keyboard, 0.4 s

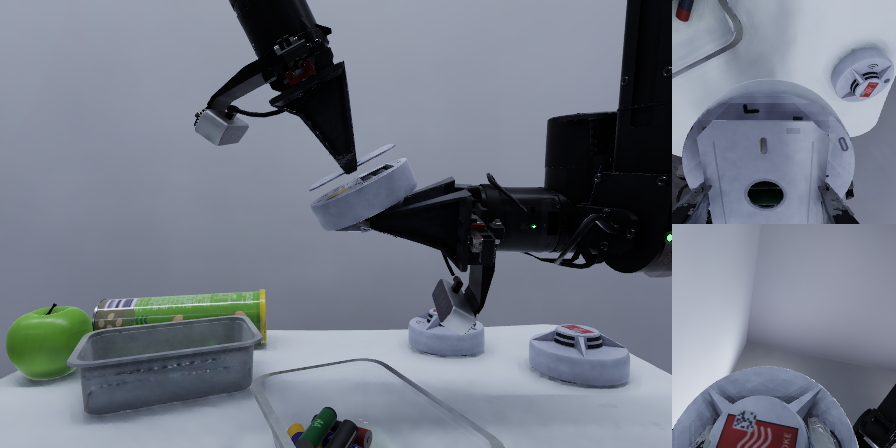R 39 9 390, -99 -3 12, -12 19 -97, 44. L 9 -46 381, 44 89 14, 2 -16 99, 51. Camera 183, 0 4 100, 100 2 0

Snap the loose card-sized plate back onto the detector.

R> x44 L> d1 f6 w1 k1 j1 x40
